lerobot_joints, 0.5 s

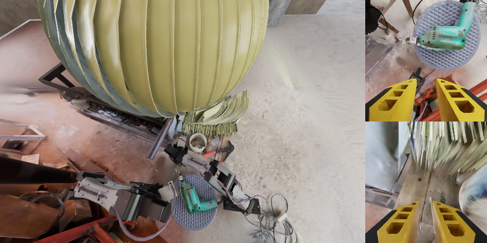R joints 62 131 91 -22 42 55, 336 91 23, 75 -1 -66, -5 -100 -4, 19. L joints -97 61 71 -85 -11 -37, 8 123 214, 16 -27 -95, -85 -52 1, 30. Camera 53 5 887, 48 11 -87, 12 -99 -6
{"right_j1.pos": 61.9, "right_j2.pos": 131.1, "right_j3.pos": 90.9, "right_j4.pos": -22.2, "right_j5.pos": 42.2, "right_j6.pos": 55.1, "right_grip.pos": 20, "left_j1.pos": -97.4, "left_j2.pos": 61.4, "left_j3.pos": 70.7, "left_j4.pos": -84.8, "left_j5.pos": -10.9, "left_j6.pos": -37.4, "left_grip.pos": 32}

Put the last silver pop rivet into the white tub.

{"right_j1.pos": 60.6, "right_j2.pos": 132.5, "right_j3.pos": 90.5, "right_j4.pos": -20.9, "right_j5.pos": 42.6, "right_j6.pos": 52.4, "right_grip.pos": 21, "left_j1.pos": -97.4, "left_j2.pos": 61.4, "left_j3.pos": 70.7, "left_j4.pos": -84.8, "left_j5.pos": -10.9, "left_j6.pos": -37.4, "left_grip.pos": 32}
